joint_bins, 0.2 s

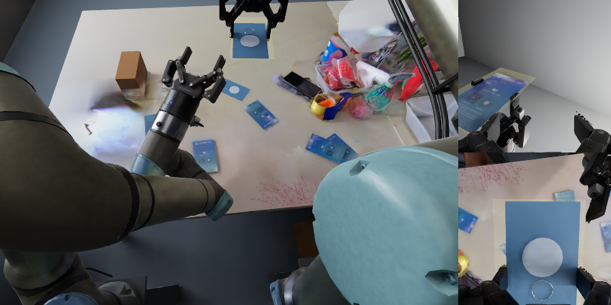R joints 97 -78 64 -77 -91 15, 556 -108 412, 0 0 -100, 13 99 0, 79. L joints 39 -63 126 -266 -73 2, 521 0 397, 79 -49 37, 56 82 -10, 87. Camera 54 1 760, 47 -7 -88, -10 -99 2

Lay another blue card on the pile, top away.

139 143 107 135 128 183 228 134 160 94 85 116 147 254
